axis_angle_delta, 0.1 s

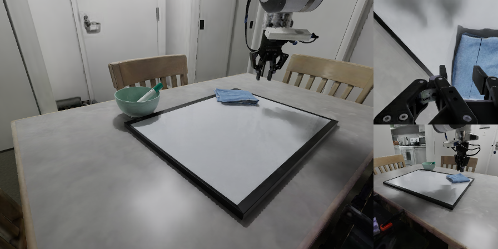R 611 -209 117, 0 -1 -100, 60 80 -1, 40. Camera 199 519 319, 67 -57 -48, -63 -78 5

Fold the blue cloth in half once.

position: 1.0 -0.1 -1.0; rotation: 0.24 -0.18 -0.95 2.1; gripper: 4.1
